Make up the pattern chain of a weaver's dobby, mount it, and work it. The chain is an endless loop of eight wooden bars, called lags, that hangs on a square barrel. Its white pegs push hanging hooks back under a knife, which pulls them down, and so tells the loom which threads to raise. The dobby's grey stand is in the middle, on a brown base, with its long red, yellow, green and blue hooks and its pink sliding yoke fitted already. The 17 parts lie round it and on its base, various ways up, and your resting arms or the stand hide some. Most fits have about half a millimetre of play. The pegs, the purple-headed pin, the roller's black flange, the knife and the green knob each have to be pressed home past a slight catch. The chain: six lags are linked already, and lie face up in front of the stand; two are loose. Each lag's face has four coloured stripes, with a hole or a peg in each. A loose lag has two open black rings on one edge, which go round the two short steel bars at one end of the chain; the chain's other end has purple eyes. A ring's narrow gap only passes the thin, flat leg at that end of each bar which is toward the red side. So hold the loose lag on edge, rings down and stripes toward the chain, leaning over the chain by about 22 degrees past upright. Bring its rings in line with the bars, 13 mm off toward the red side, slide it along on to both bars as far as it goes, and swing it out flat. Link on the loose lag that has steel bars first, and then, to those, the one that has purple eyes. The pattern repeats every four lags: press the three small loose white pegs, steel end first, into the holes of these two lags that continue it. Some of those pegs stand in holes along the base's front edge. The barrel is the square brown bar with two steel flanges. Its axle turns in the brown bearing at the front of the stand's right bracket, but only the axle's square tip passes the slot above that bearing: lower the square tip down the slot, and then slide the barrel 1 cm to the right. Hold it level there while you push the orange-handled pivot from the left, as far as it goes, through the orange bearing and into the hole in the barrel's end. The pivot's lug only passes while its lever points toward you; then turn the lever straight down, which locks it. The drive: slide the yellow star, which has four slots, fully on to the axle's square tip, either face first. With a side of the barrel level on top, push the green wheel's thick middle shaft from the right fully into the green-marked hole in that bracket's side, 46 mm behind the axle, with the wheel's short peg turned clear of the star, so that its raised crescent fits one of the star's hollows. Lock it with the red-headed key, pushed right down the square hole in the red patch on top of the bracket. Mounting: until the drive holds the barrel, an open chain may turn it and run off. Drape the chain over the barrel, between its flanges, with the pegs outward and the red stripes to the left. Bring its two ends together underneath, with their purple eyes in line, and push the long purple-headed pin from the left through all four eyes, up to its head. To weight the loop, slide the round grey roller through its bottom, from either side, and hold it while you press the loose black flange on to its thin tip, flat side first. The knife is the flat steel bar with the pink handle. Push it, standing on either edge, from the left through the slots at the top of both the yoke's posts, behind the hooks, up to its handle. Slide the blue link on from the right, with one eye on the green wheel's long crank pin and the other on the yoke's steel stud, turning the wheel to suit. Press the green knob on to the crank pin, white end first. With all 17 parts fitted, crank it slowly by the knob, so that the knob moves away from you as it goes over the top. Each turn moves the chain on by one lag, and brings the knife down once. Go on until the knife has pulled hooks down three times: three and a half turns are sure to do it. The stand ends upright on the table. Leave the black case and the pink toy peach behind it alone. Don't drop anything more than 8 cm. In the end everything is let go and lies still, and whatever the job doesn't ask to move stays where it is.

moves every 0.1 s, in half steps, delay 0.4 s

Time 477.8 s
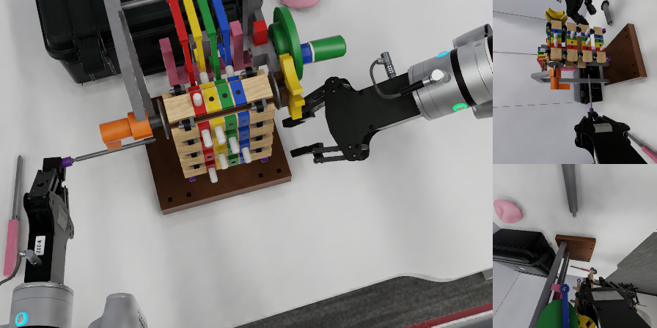C570 R513665322418556489527521406030e601598287 L448666315492518598505598483009e444608205

hold
R490504497
R485508496
R483510495
R485508496
R486508498
R488508499
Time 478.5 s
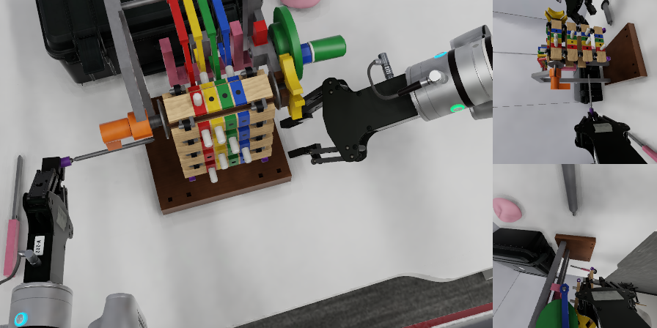C570 R512665322418556489527521406030e600599287 L448666315492517598505598483009e444608205

R488506497
R490506497
R490506497
R492506500
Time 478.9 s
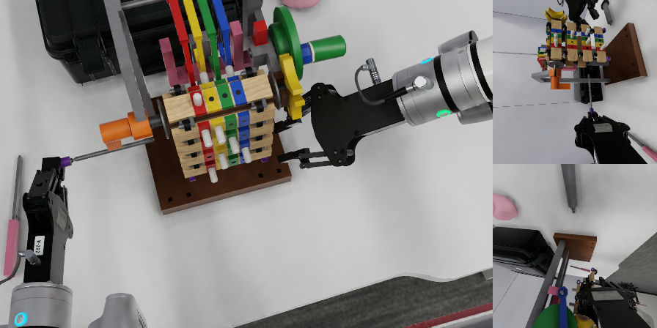C570 R509667321418556489527520406030e598599287 L448666315492517598505598483009e444608205

R492504500
R492504500
R492502498
R494502498
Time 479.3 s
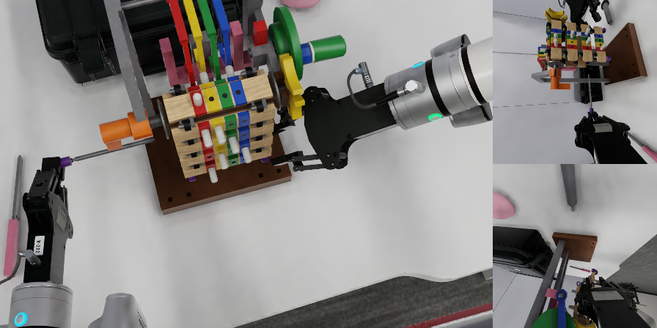C570 R507668321418556489527520406030e596600287 L448666315492517598505598483009e444608205

R494504498
R494504498
R494504500
R494504500
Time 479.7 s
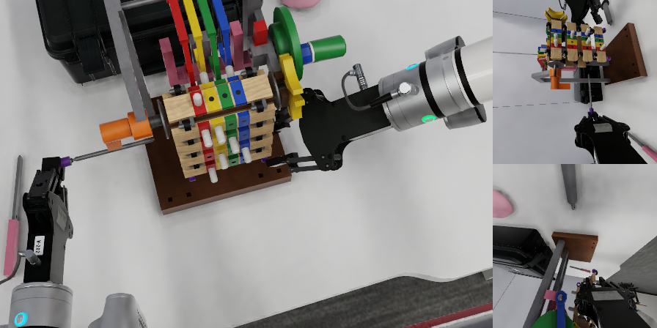C570 R506669321418556489527521406030e595600287 L448666315492517598505598483009e444608205

R494504500
R494504498
R494502500
R492502500
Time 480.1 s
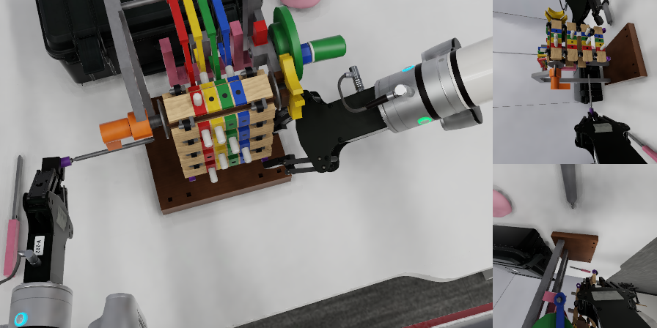C570 R505669321418556489527520406030e594600287 L448666315492517598505598483009e444608205

R496502501
hold
R498500501502500501470
R498498501502498501470
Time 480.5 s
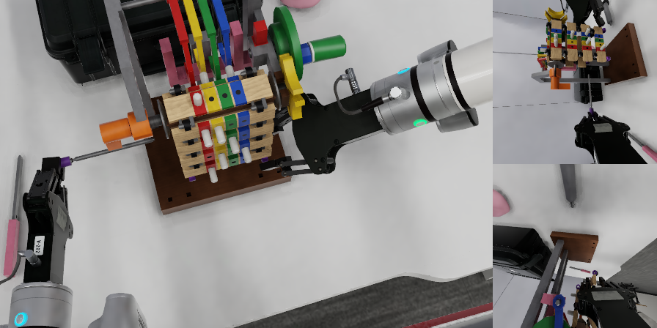C570 R504670320418556489527520406030e593600287 L448666315492517598505598483009e444608205

R498498499502498501482
R500500500500500500490
R500500500500500500490
R500500500500500500490
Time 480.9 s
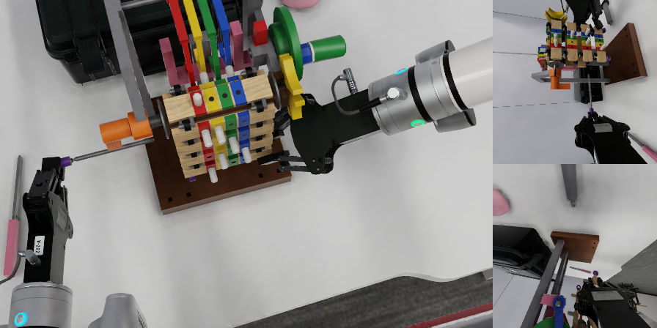C570 R504670321418556489527521406014e593600287 L448666315492517598505598483009e444608205

hold
hold
hold
hold
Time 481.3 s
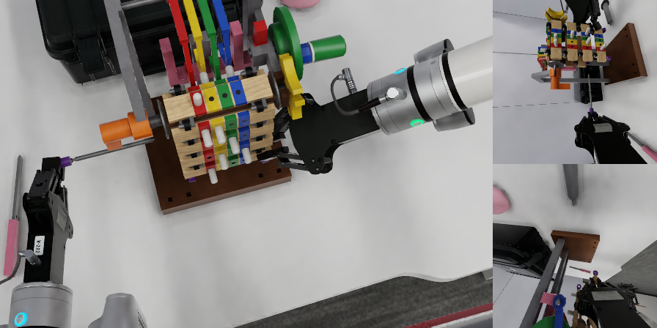C570 R504670320418556489528521406010e593600287 L448666315492517598505598483009e444608205

R499498504511500505490 L508498502
R497496510524500509490 L516498502
R498498506515502506490 L512500501
R499498504517502507490 L510502501
R497494510527500508490 L512502501
R498498506521502506491 L512502501
R498496508524502509491 L504500501
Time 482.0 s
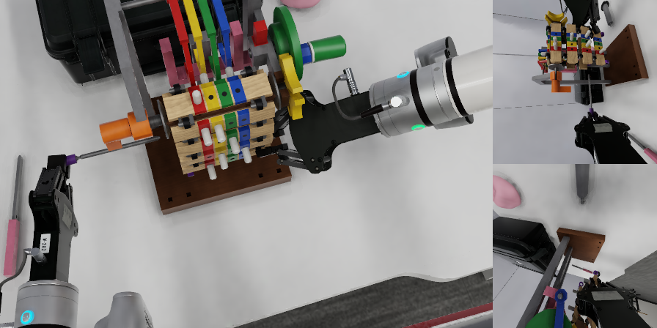C570 R503670322416554493527531409010e595602284 L450666316492517598504599483009e445608205

R497494510532500511491
R496496505519502507491
R497496503519502507491
R496492505530502511491
